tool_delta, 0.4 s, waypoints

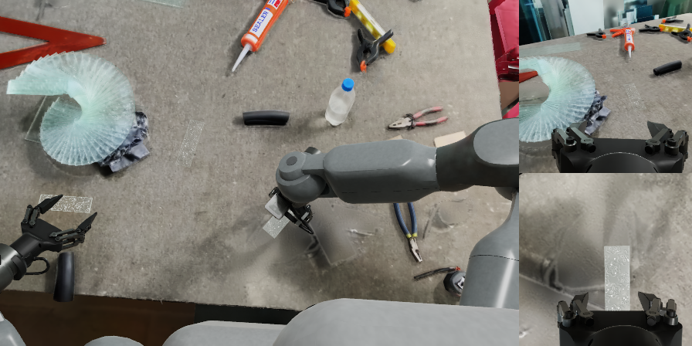R 77 1036 242, 0 100 0, -76 0 65, 75. L -398 854 213, 35 57 75, 90 3 -44, 89. Camera 1087, 0 95 32, 100 0 0

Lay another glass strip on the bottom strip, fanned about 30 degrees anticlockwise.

R483451442499500500505
